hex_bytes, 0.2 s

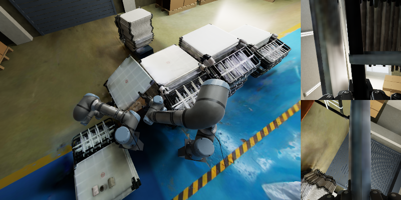R -167 813 569, -69 10 71, -40 -88 -26, 20. L -527 1029 619, 75 -45 49, 34 89 29, 21. Camera 1587, -7 86 51, 100 8 0

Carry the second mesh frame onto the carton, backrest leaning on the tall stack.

7FA807800800800800FFF7FE7FA807800800800FFF
